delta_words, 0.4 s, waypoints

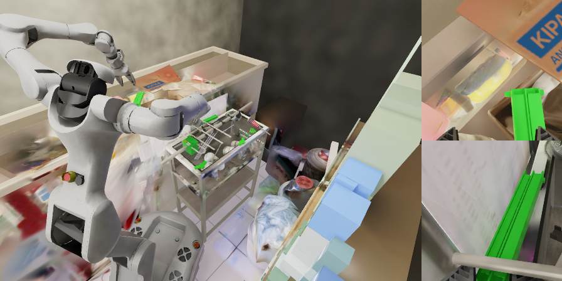R -75 929 1273, 23 66 72, 86 21 -46, 31. L -523 611 1248, 0 90 44, 100 0 1, 69. Camera 978, 0 66 75, 100 0 0

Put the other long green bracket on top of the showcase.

R left 59 up 89 near 117 tipnear 16 ccw 7 tipleft 16 close 10 L right 0 tipaway 0 open 2
